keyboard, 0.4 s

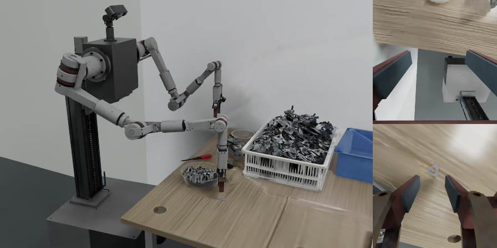R 154 829 1453, 1 100 1, 1 1 -100, 42. L 189 734 2165, 1 100 -1, -29 -1 -96, 78. Base. Head 0 54. Camera 892, 0 34 94, 100 0 0

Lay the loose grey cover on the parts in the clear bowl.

R> d2 f8 w1 x1
